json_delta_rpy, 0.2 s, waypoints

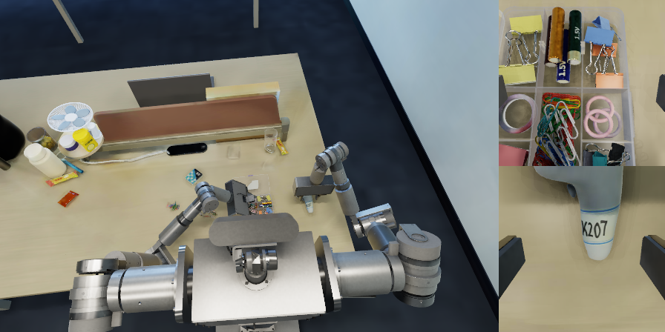R 378 -253 91, 0 1 -100, 0 -100 -1, 62. L 374 -24 50, 5 -64 -76, -100 -7 -1, 80. Camera -118 10 1237, 51 -2 -86, -6 -100 -2

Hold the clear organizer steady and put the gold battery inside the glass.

{"right": {"grip": 0.78}, "left": {"position": {"x": 0.2, "y": 0.5, "z": -0.6}, "rotation": {"roll": 0.1, "pitch": 0.2, "yaw": 0.0}}}
